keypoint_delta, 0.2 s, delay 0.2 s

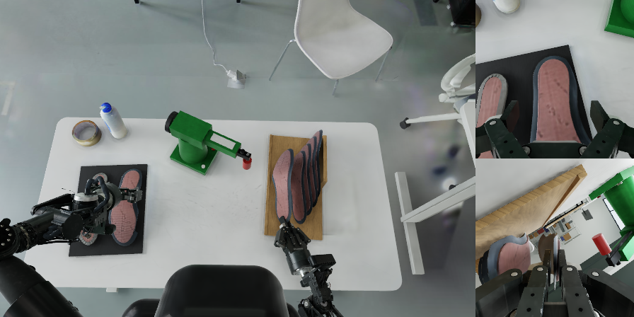R 171 1113 269, -26 22 94, -84 -53 -11, 11. L -342 1087 367, 6 86 50, 99 3 -16, 87. Camera 1179, 2 92 40, 100 -2 0

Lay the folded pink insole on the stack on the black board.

R463494538500485502522491507 L490486492517495492513495518
